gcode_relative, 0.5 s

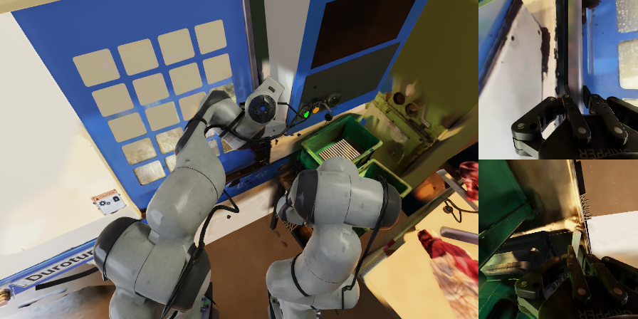R 392 -339 48, 30 -12 -95, -16 97 -17, 11. L 599 -116 481, 74 -7 -66, -1 99 -12, 24. Camera -101 -21 1164, 55 -1 -83, -7 -100 -3

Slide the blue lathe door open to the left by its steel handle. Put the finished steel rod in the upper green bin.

T1 G91 G1 X22.8 Y13.4 Z32.5 A-3.7 B-5.9 C4.1 S0.0
T2 G91 G1 X-11.4 Y28.9 Z0.1 A0.0 B0.0 C-0.4 S0.3
